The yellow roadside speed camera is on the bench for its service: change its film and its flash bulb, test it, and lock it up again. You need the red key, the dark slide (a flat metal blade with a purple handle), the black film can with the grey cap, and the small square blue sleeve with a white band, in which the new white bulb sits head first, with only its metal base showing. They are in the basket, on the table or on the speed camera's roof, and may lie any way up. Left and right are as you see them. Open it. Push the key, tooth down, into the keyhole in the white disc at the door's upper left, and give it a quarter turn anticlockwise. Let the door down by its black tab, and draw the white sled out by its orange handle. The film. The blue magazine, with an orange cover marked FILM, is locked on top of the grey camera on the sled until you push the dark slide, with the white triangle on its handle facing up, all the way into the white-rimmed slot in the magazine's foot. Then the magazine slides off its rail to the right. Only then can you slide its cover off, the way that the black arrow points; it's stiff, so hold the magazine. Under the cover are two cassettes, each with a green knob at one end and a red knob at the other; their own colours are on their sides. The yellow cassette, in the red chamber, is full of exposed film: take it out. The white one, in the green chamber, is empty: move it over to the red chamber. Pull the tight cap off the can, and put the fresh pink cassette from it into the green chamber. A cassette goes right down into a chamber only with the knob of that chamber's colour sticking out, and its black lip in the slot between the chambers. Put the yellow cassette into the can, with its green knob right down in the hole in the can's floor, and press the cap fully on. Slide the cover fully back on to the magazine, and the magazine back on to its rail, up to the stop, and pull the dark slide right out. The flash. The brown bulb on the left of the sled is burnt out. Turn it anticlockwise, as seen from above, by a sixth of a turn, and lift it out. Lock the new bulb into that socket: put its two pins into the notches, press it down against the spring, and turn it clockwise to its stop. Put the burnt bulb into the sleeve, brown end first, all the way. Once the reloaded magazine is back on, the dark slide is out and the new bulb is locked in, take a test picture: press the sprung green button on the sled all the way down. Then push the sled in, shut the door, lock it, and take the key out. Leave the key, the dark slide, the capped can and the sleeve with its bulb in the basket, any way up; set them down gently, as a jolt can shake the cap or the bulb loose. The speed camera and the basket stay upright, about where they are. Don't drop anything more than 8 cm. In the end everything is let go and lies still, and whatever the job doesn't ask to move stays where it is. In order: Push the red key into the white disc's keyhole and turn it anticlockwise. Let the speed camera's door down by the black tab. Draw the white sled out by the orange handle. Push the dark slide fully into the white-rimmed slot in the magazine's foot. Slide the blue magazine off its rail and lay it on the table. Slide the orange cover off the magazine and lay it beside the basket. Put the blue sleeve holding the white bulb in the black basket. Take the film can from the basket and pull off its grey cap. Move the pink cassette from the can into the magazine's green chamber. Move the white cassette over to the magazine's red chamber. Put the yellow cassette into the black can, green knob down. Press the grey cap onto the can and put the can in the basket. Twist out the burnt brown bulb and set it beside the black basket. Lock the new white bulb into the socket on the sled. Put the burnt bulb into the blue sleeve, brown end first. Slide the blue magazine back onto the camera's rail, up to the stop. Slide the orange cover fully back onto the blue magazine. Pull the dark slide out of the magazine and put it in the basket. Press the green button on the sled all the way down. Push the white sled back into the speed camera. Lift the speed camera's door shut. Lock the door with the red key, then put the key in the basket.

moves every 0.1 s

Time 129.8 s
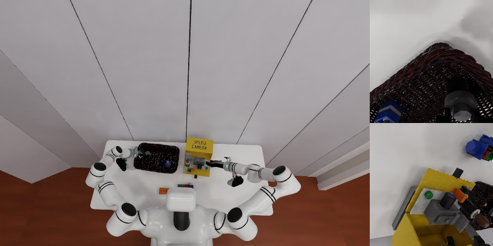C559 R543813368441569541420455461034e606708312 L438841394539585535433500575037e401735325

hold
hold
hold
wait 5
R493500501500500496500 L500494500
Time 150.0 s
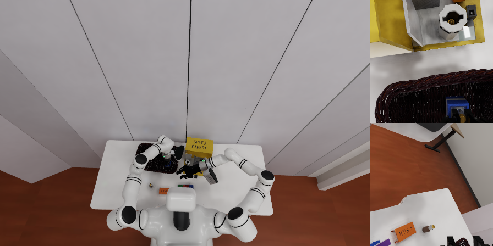C559 R496797341415549482448425541033e599740317 L475843378500600500472500404014e447739339

R534499508496501503500 L499481502
R549499511494501504500 L498478503
R552500510494501503500 L498475503
R547497508494501504500 L498473503
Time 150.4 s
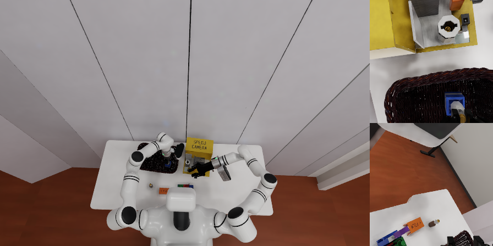C559 R515797345412544480452426546033e601741315 L475835378500600500472500404014e442732340

R532497506496500503500 L502475499504493493490
R518498503497500502500 L506478496508487486490
R505496501 L500480495509484482490
R501498500 L500480495510482479490
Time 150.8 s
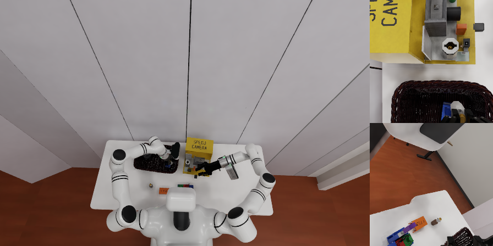C559 R523797346411541479454427550033e600742315 L480826373521597510492512401014e423725337

R498498499 L501481494508481478490e437499471
R499498500 L502482493507482477490e444506467
R499498500 L501485491505483477490
R499498500 L503485489503484476490
